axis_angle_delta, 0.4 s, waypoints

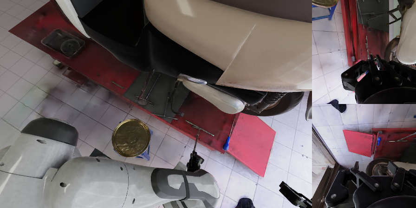R 352 -394 729, 48 0 -88, 2 100 1, 89. L 321 -84 533, 74 18 -65, 67 -9 74, 15. Camera 179 47 1296, 34 20 -92, 52 -86 0

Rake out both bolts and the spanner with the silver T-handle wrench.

left position: -0.3 0.2 -0.2; rotation: -0.52 0.52 -0.68 1.4; gripper: 0.0
